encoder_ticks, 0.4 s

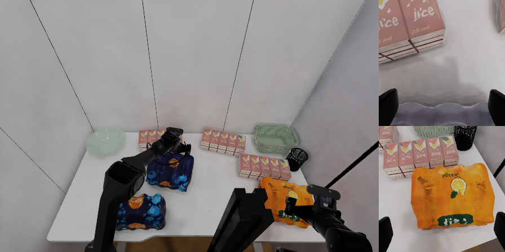R joints -13 24 -41 -3 65 4, 136 -346 273, 68 -19 -70, -28 -96 -2, 99. L joints -28 121 -95 12 40 -24, 479 84 104, 45 -11 -88, -20 -98 2, 90. Camera -115 51 891, 70 -2 -72, 0 -100 3
1903,2326,1583,2012,2790,2096,99,1731,3424,966,2185,2504,1777,90

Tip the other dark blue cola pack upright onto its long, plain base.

1903,2326,1583,2012,2790,2096,99,1729,3417,995,2188,2483,1776,90
